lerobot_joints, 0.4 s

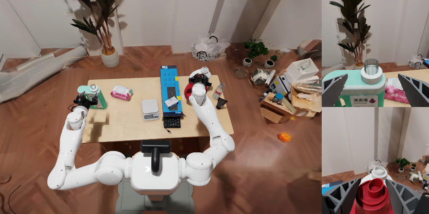R joints -45 -48 57 -98 75 34 -56, 647 -303 350, 92 -26 -31, -27 -96 -1, 43. L joints 115 -26 -115 -103 -67 17 -1, 522 449 298, 97 -6 -24, -6 -100 0, 77. Camera -179 -6 1351, 50 -2 -87, 0 -100 2
{"right_j1.pos": -45.3, "right_j2.pos": -48.2, "right_j3.pos": 57.1, "right_j4.pos": -97.5, "right_j5.pos": 74.7, "right_j6.pos": 34.3, "right_j7.pos": -56.0, "right_grip.pos": 52, "left_j1.pos": 114.6, "left_j2.pos": -25.9, "left_j3.pos": -114.5, "left_j4.pos": -103.5, "left_j5.pos": -66.5, "left_j6.pos": 16.9, "left_j7.pos": -1.5, "left_grip.pos": 93}

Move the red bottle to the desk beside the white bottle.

{"right_j1.pos": -48.5, "right_j2.pos": -47.3, "right_j3.pos": 55.9, "right_j4.pos": -90.3, "right_j5.pos": 70.0, "right_j6.pos": 27.5, "right_j7.pos": -52.3, "right_grip.pos": 0, "left_j1.pos": 114.6, "left_j2.pos": -25.9, "left_j3.pos": -114.5, "left_j4.pos": -103.5, "left_j5.pos": -66.5, "left_j6.pos": 16.9, "left_j7.pos": -1.5, "left_grip.pos": 93}
